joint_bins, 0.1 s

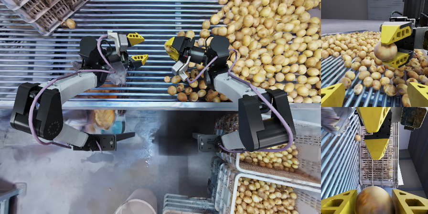R joints 15 99 45 50 -56 -89, 375 -63 708, 34 94 -5, 9 2 100, 36. L joints -17 105 50 53 60 0, 375 36 706, 23 -97 -2, -97 -23 3, 67. Camera 78 -64 1265, 12 6 -99, 0 -100 -6

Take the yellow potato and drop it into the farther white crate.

114 118 122 119 130 129 0 134 125 125 127 135 129 183
